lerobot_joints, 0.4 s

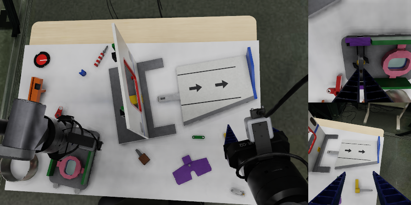R joints 8 -101 58 -138 53 39 32, 244 -319 201, 72 20 -67, 26 -97 0, 60. L joints -64 46 -103 -111 -135 -59 -88, 211 154 40, 0 -1 -100, -98 18 0, 9. Camera 155 -203 856, 21 13 -97, 3 -99 -13
{"right_j1.pos": 7.6, "right_j2.pos": -101.2, "right_j3.pos": 57.8, "right_j4.pos": -138.0, "right_j5.pos": 52.6, "right_j6.pos": 39.0, "right_j7.pos": 31.8, "right_grip.pos": 58, "left_j1.pos": -63.5, "left_j2.pos": 46.3, "left_j3.pos": -102.5, "left_j4.pos": -110.8, "left_j5.pos": -134.5, "left_j6.pos": -59.3, "left_j7.pos": -87.6, "left_grip.pos": 9}

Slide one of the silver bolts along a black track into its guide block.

{"right_j1.pos": 7.8, "right_j2.pos": -101.0, "right_j3.pos": 57.7, "right_j4.pos": -138.0, "right_j5.pos": 52.5, "right_j6.pos": 39.2, "right_j7.pos": 31.6, "right_grip.pos": 58, "left_j1.pos": -62.9, "left_j2.pos": 46.6, "left_j3.pos": -102.5, "left_j4.pos": -109.9, "left_j5.pos": -134.9, "left_j6.pos": -58.5, "left_j7.pos": -87.0, "left_grip.pos": 0}
